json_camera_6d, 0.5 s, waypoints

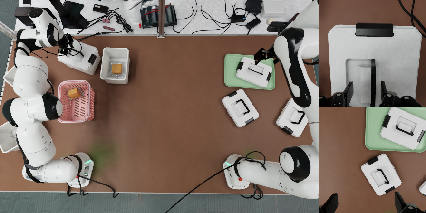R 514 -213 884, 1 27 96, 100 1 -1, 89. L -593 -375 1208, 0 21 98, 33 -92 20, 48. Camera 1302, 0 -19 -98
{"right": {"position": [0.514, -0.213, 0.884], "rotation": [0.008, -0.964, 0.265, 1.000, 0.005, -0.012], "gripper": 0.089}, "left": {"position": [-0.593, -0.375, 1.208], "rotation": [-0.945, -0.318, 0.071, 0.326, -0.924, 0.199], "gripper": 0.048}}

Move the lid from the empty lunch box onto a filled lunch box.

{"right": {"position": [0.514, -0.213, 0.884], "rotation": [0.008, -0.964, 0.265, 1.000, 0.005, -0.012], "gripper": 0.089}, "left": {"position": [-0.592, -0.382, 1.221], "rotation": [-0.940, -0.335, 0.065, 0.341, -0.921, 0.188], "gripper": 0.048}}
